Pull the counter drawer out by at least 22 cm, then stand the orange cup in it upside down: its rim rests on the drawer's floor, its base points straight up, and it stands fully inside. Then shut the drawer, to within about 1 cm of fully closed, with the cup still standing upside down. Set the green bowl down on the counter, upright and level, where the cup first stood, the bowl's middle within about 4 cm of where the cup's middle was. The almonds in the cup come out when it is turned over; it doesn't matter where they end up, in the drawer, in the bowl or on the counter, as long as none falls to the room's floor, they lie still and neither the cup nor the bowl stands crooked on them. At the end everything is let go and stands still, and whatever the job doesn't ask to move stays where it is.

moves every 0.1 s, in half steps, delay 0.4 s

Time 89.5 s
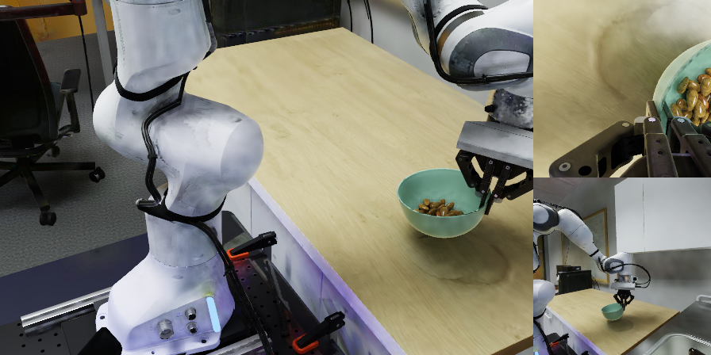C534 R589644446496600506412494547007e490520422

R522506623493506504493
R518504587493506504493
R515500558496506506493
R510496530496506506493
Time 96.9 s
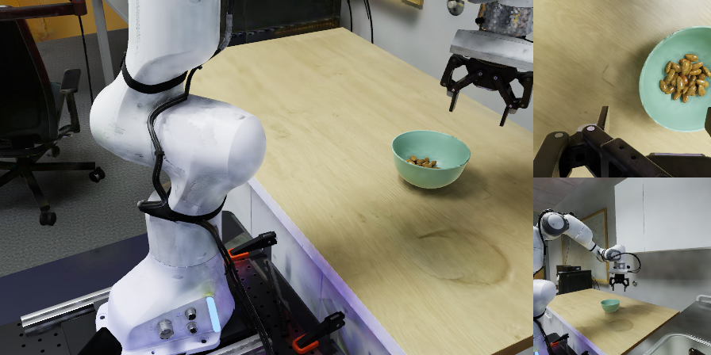C534 R594628484494600503413493549087e494523437

hold
hold
hold
hold
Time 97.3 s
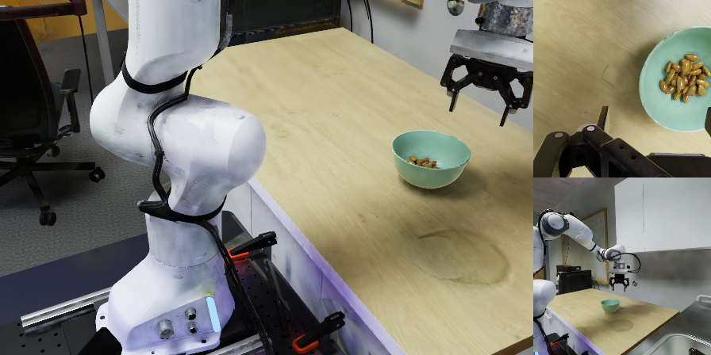C534 R594628484494600503413493549087e494523437

hold
hold
hold
hold
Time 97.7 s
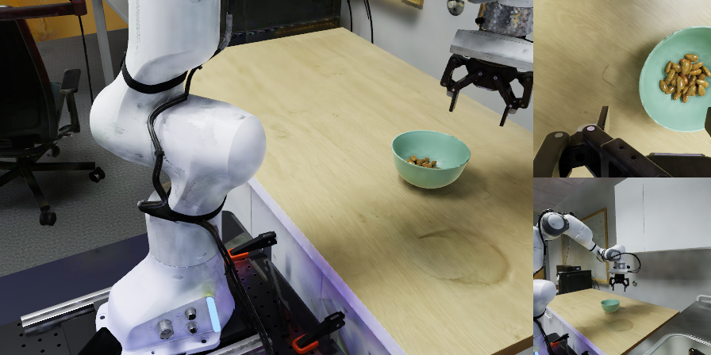C534 R594628484494600503413493549087e494523437

done
